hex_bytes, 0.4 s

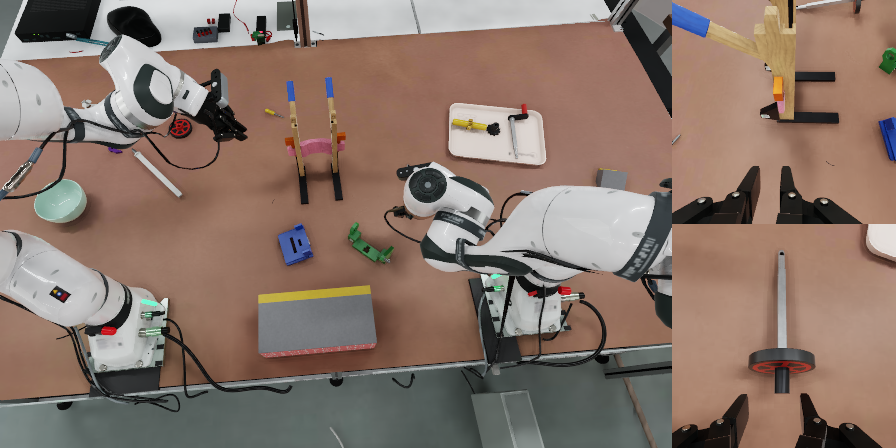R 218 961 482, 16 94 31, 97 -20 11, 47. L -262 827 651, 51 85 9, 14 2 -99, 21. Camera 1050, -1 91 42, 100 1 0

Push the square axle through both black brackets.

7F88028018008008007688058037FA800800800C44
